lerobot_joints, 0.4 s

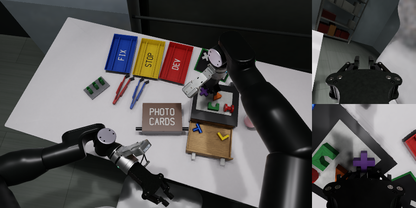R joints 91 5 -118 -35 16 -23 68, 563 -123 75, 0 -1 -100, 67 74 -1, 10. L joints -20 53 60 -115 -52 14 -59, 131 -48 167, -44 -90 -1, -80 39 46, 20. Camera 151 -11 855, 36 9 -93, 24 -97 0
{"right_j1.pos": 91.0, "right_j2.pos": 4.7, "right_j3.pos": -117.5, "right_j4.pos": -35.1, "right_j5.pos": 15.8, "right_j6.pos": -23.1, "right_j7.pos": 67.9, "right_grip.pos": 15, "left_j1.pos": -19.9, "left_j2.pos": 53.5, "left_j3.pos": 60.3, "left_j4.pos": -115.1, "left_j5.pos": -52.4, "left_j6.pos": 14.4, "left_j7.pos": -59.1, "left_grip.pos": 29}

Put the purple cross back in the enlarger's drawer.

{"right_j1.pos": 92.6, "right_j2.pos": 5.7, "right_j3.pos": -117.1, "right_j4.pos": -36.9, "right_j5.pos": 16.3, "right_j6.pos": -22.9, "right_j7.pos": 69.0, "right_grip.pos": 0, "left_j1.pos": -19.9, "left_j2.pos": 53.5, "left_j3.pos": 60.3, "left_j4.pos": -115.1, "left_j5.pos": -52.4, "left_j6.pos": 14.4, "left_j7.pos": -59.1, "left_grip.pos": 29}
